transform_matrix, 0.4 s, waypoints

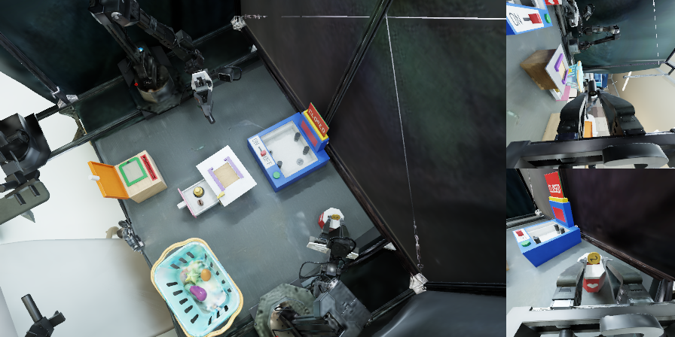R 283 -288 100, 68 70 -20, 71 -70 -1, 27. L 91 187 210, -21 -98 0, 0 0 100, 18. Camera -33 -301 1193, 15 26 -95, 86 -50 0
right matrix: 0.149 0.713 0.685 0.283 0.138 -0.701 0.700 -0.288 0.979 -0.010 -0.202 0.100; gripper: 0.027
left matrix: 0.977 -0.004 -0.212 0.091 -0.212 -0.003 -0.977 0.187 0.003 1.000 -0.004 0.210; gripper: 0.018

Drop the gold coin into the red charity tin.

right matrix: 0.141 0.721 0.679 0.281 0.142 -0.693 0.707 -0.285 0.980 -0.003 -0.200 0.097; gripper: 0.021
left matrix: 0.977 -0.004 -0.212 0.091 -0.212 -0.002 -0.977 0.187 0.003 1.000 -0.003 0.210; gripper: 0.013
